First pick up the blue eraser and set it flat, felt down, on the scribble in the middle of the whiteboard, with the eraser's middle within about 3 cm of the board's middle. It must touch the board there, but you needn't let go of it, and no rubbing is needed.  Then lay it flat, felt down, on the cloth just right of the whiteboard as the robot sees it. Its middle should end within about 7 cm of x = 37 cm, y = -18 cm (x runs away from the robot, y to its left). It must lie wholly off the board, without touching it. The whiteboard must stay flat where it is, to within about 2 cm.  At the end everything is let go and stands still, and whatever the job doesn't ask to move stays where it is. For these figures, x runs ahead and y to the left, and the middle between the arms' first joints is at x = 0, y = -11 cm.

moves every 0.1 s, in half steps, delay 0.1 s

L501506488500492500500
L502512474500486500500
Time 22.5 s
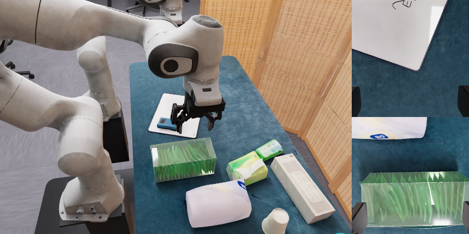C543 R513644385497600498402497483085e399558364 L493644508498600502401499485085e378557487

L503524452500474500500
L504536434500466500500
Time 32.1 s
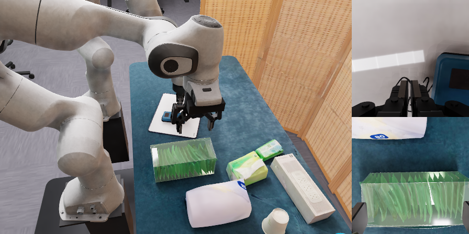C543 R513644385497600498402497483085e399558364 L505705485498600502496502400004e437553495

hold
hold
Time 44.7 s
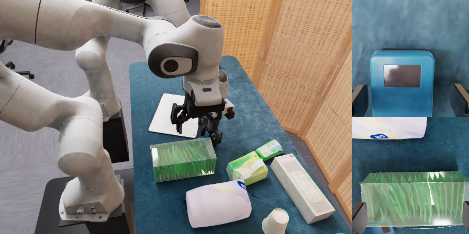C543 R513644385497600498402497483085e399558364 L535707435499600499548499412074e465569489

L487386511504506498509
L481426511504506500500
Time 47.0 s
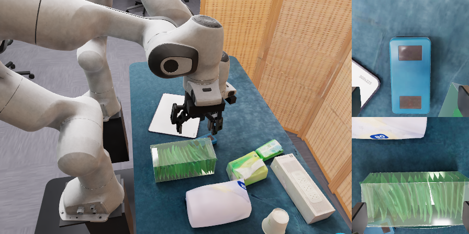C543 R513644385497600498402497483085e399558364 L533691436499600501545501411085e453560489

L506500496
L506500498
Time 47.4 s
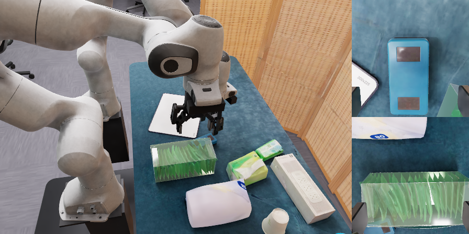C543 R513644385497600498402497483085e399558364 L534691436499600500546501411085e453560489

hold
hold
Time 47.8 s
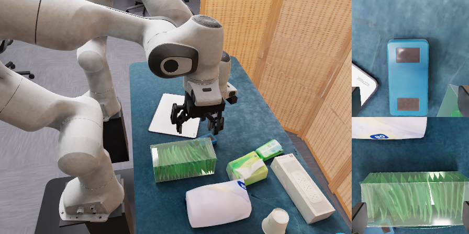C543 R513644385497600498402497483085e399558364 L534691436499600500546501411085e453560489

hold
hold
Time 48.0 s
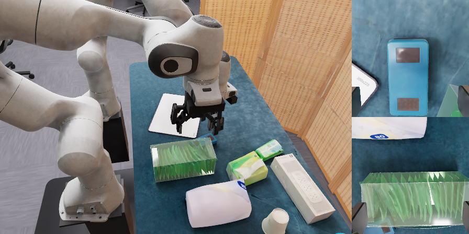C543 R513644385497600498402497483085e399558364 L534691436499600500546501411085e453560489

hold
hold
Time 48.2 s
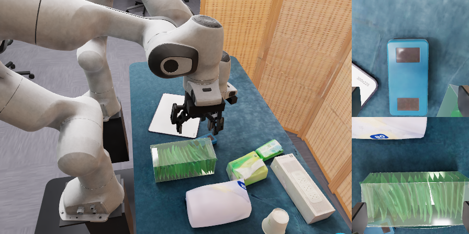C543 R513644385497600498402497483085e399558364 L534691436499600500546501411085e453560489

hold
hold
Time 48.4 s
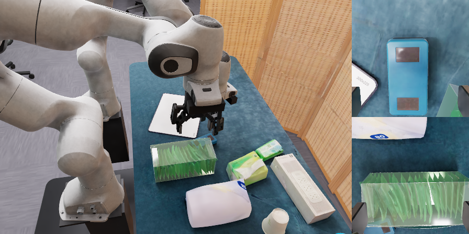C543 R513644385497600498402497483085e399558364 L534691436499600500545501411085e453560489

hold
hold
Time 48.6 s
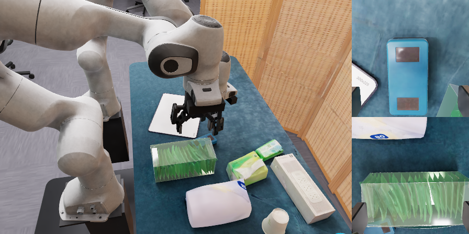C543 R513644385497600498402497483085e399558364 L534691436499600500545501411085e453560489

done
